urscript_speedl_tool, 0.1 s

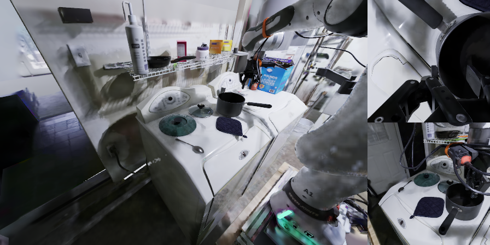R 418 305 831, 1 100 -1, -100 1 2, 43. Camera 499, 1 58 81, 100 -1 0

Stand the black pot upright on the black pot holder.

speedl(in_tool([-0.017, -0.020, 0.004, -0.01, 0.00, 0.04]), a=5)
rq_move(130)
